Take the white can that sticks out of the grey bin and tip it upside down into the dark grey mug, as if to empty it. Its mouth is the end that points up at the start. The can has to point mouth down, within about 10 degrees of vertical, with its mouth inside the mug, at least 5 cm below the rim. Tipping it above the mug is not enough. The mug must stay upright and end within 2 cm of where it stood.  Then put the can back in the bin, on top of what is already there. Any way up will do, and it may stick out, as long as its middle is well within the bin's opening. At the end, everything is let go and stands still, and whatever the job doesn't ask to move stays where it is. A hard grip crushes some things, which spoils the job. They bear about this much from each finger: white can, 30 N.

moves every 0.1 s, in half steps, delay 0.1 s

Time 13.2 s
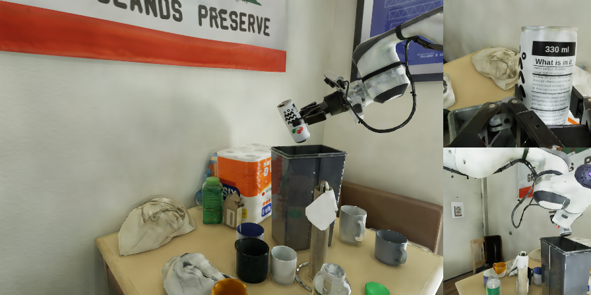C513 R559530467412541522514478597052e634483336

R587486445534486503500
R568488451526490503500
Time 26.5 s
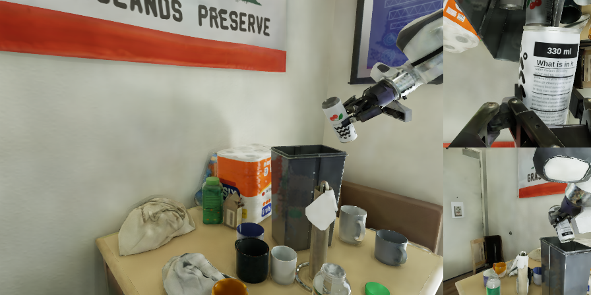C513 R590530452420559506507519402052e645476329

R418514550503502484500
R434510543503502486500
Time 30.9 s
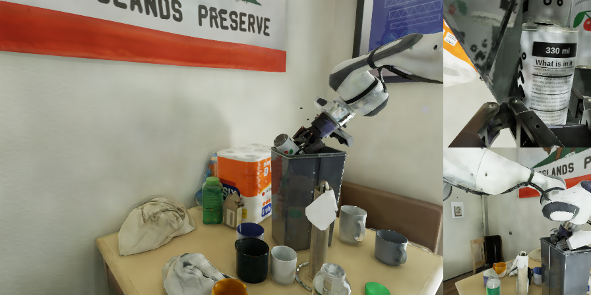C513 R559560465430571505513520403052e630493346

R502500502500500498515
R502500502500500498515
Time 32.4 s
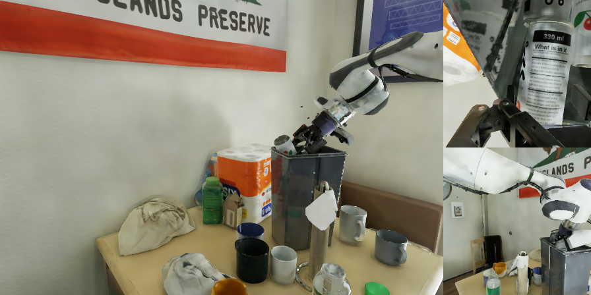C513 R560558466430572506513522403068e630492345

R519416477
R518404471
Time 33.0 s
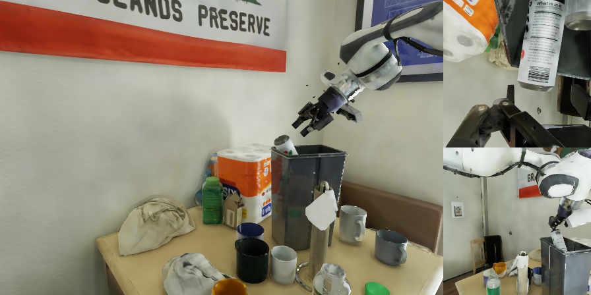C513 R562537462430571508513524404068e633486340

R507490487492498498500
R504508493492498498500
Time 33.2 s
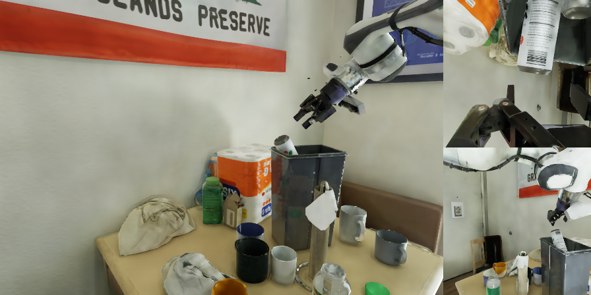C513 R562532461430571508513524404068e634484338

R503512495492498498500
R503510495492498500500
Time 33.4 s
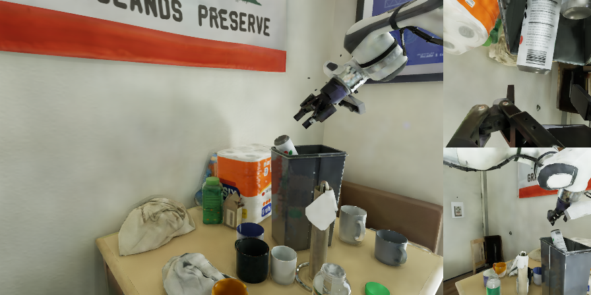C513 R563532461430571508513524404068e634484338

R502508498
hold
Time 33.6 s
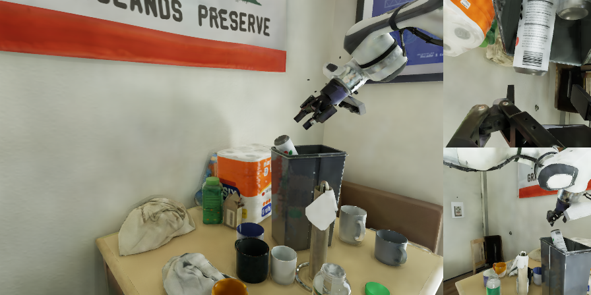C513 R563533460431572506514522403068e634484338

R499498504
R497496504
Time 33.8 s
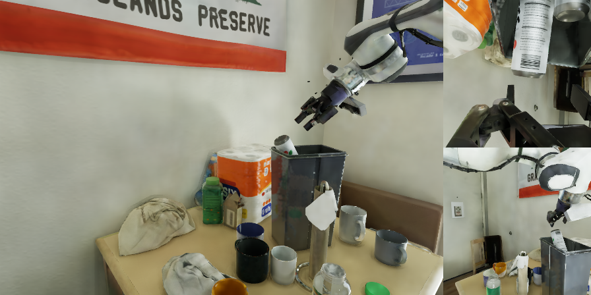C513 R563534460431572505514520403068e634485339

R496494501
R496496501
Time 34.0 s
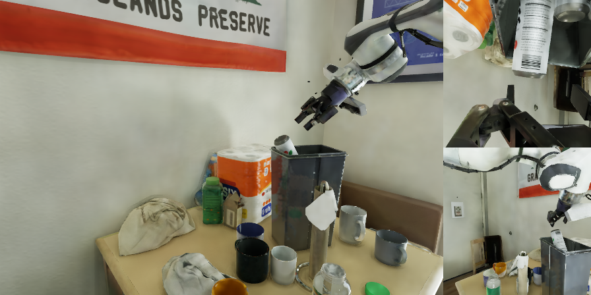C513 R563534460431572505514520403068e634485339

R496498499
hold
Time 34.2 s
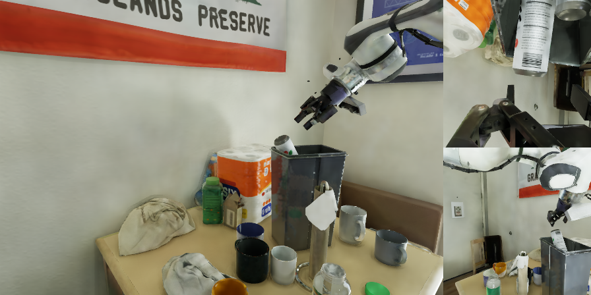C513 R563533460430572505514520403068e634485339

hold
hold
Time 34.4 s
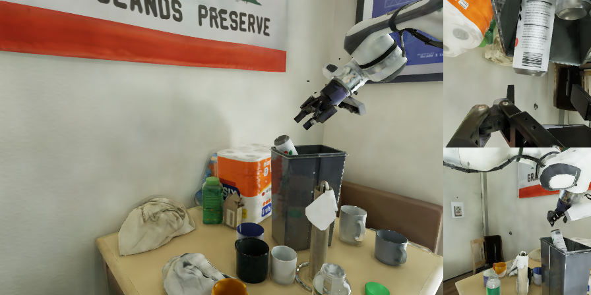C513 R563533460430572505514520403068e634485339

hold
hold
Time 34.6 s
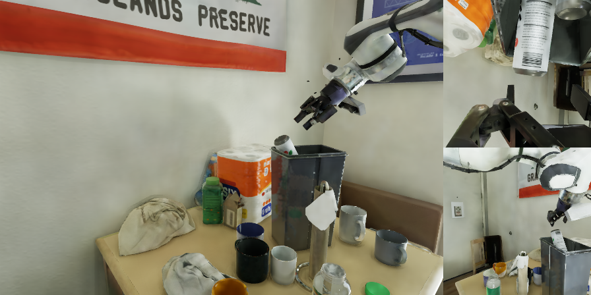C513 R563533460430572505514520403068e634485339

hold
hold
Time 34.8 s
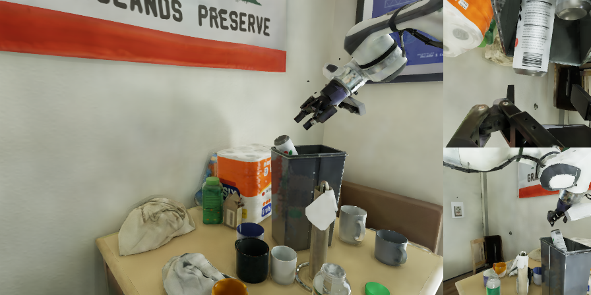C513 R563533460430572505514520403068e634485339

hold
hold
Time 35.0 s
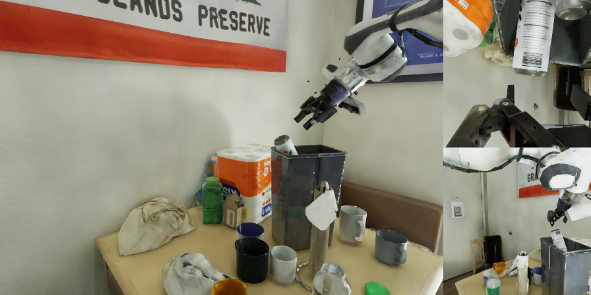C513 R563533460430572505514520403068e634485339

hold
hold
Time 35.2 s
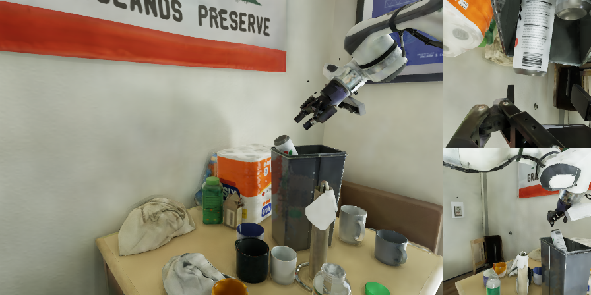C513 R563533460430572505514520403068e634485339

hold
hold
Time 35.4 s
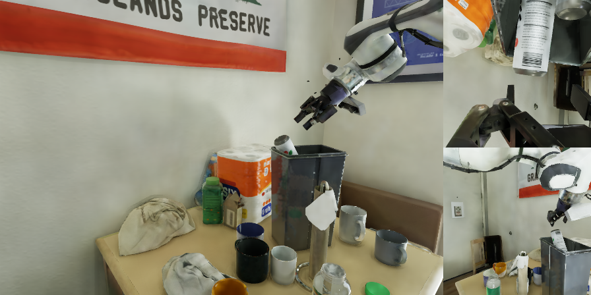C513 R563533460430572505514520403068e634485339

done
